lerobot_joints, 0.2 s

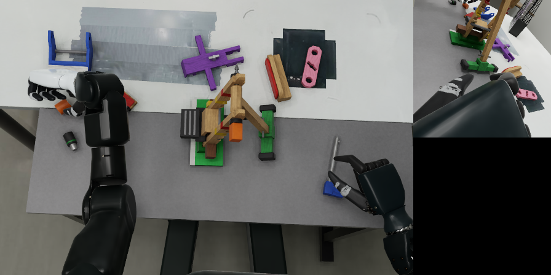R joints -27 -71 74 -29 3 15 -52, 355 -221 124, 48 80 -35, 83 -29 48, 23, tips -12 73 196, -5 114 195, -15 81 136, -37 91 130, -58 103 126. L joints -51 6 20 33 141 4 -69, 503 372 30, -18 21 -96, 74 67 1, 34, tips 17 54 191, 26 141 188, 33 95 136, 54 101 128, 77 112 122. Camera 129 26 1140, 26 1 -96, 3 -100 0
{"right_j1.pos": -27.3, "right_j2.pos": -71.1, "right_j3.pos": 74.0, "right_j4.pos": -29.2, "right_j5.pos": 3.2, "right_j6.pos": 15.0, "right_j7.pos": -51.5, "right_grip.pos": 24, "right_thumb_x.pos": -11.6, "right_thumb_y.pos": 73.0, "right_thumb_z.pos": 196.2, "right_index_x.pos": -5.1, "right_index_y.pos": 114.5, "right_index_z.pos": 194.6, "right_middle_x.pos": -15.0, "right_middle_y.pos": 80.9, "right_middle_z.pos": 136.0, "right_ring_x.pos": -36.7, "right_ring_y.pos": 90.7, "right_ring_z.pos": 129.6, "right_little_x.pos": -57.8, "right_little_y.pos": 103.0, "right_little_z.pos": 125.8, "left_j1.pos": -51.0, "left_j2.pos": 5.7, "left_j3.pos": 20.3, "left_j4.pos": 32.8, "left_j5.pos": 141.4, "left_j6.pos": 4.3, "left_j7.pos": -69.3, "left_grip.pos": 35, "left_thumb_x.pos": 16.8, "left_thumb_y.pos": 54.2, "left_thumb_z.pos": 191.0, "left_index_x.pos": 26.3, "left_index_y.pos": 141.3, "left_index_z.pos": 187.7, "left_middle_x.pos": 32.6, "left_middle_y.pos": 94.6, "left_middle_z.pos": 135.6, "left_ring_x.pos": 54.4, "left_ring_y.pos": 101.1, "left_ring_z.pos": 127.6, "left_little_x.pos": 76.6, "left_little_y.pos": 111.8, "left_little_z.pos": 121.9}

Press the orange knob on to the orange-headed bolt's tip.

{"right_j1.pos": -27.3, "right_j2.pos": -71.1, "right_j3.pos": 74.0, "right_j4.pos": -29.2, "right_j5.pos": 3.2, "right_j6.pos": 15.0, "right_j7.pos": -51.5, "right_grip.pos": 31, "right_thumb_x.pos": -11.7, "right_thumb_y.pos": 73.8, "right_thumb_z.pos": 196.0, "right_index_x.pos": -5.2, "right_index_y.pos": 114.0, "right_index_z.pos": 194.4, "right_middle_x.pos": -15.0, "right_middle_y.pos": 80.9, "right_middle_z.pos": 136.0, "right_ring_x.pos": -36.7, "right_ring_y.pos": 90.7, "right_ring_z.pos": 129.6, "right_little_x.pos": -57.8, "right_little_y.pos": 103.0, "right_little_z.pos": 125.7, "left_j1.pos": -50.4, "left_j2.pos": 5.7, "left_j3.pos": 20.5, "left_j4.pos": 33.6, "left_j5.pos": 141.1, "left_j6.pos": 5.0, "left_j7.pos": -68.2, "left_grip.pos": 43, "left_thumb_x.pos": 16.9, "left_thumb_y.pos": 54.6, "left_thumb_z.pos": 191.2, "left_index_x.pos": 26.3, "left_index_y.pos": 141.0, "left_index_z.pos": 187.7, "left_middle_x.pos": 32.6, "left_middle_y.pos": 94.6, "left_middle_z.pos": 135.6, "left_ring_x.pos": 54.4, "left_ring_y.pos": 101.1, "left_ring_z.pos": 127.6, "left_little_x.pos": 76.6, "left_little_y.pos": 111.8, "left_little_z.pos": 121.9}
